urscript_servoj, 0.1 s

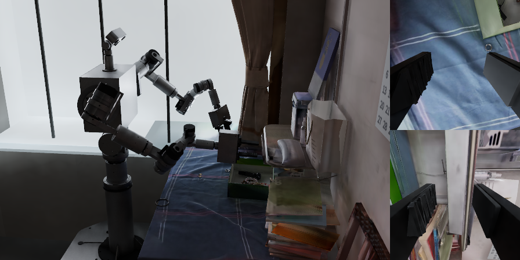R joints 153 -94 -139 -68 -35 75 -8, 598 -75 217, 100 -3 -5, 5 -1 100, 46. L joints 43 76 -58 -101 -36 100 -44, 465 250 143, 32 -13 -94, -35 -94 1, 64. Camera 512 -1773 921, -10 93 -34, 99 11 0
servoj([2.6710, -1.6446, -2.4315, -1.1820, -0.6052, 1.3133, -0.1327]) # right
rq_move(93) # right
servoj([0.7520, 1.3297, -1.0160, -1.7555, -0.6256, 1.7498, -0.7762]) # left
rq_move(30) # left

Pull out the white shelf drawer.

servoj([2.6674, -1.6547, -2.3901, -1.1527, -0.6257, 1.2801, -0.1452]) # right
rq_move(95) # right
rq_move(29) # left
